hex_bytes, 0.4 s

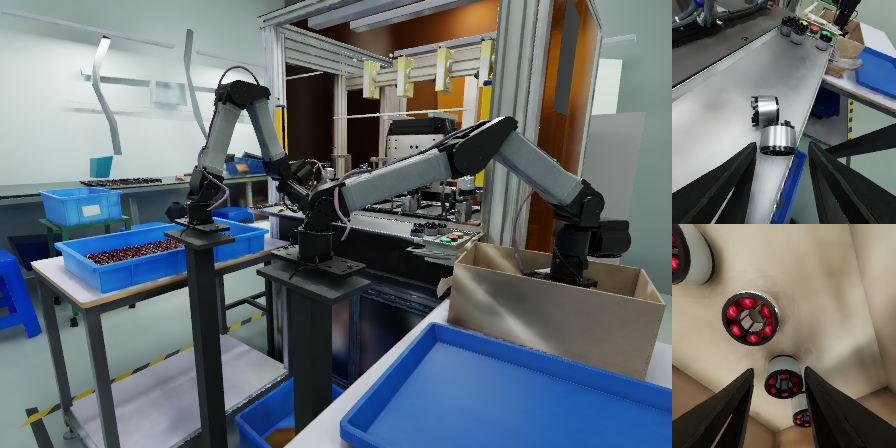R 463 347 681, -1 100 0, 94 1 33, 48. L -23 216 1109, 78 52 -34, -27 -21 -94, 49. Camera 376, 0 21 98, 100 0 0

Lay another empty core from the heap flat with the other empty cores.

80080080080080080074B7D77FC8487F48087FD747
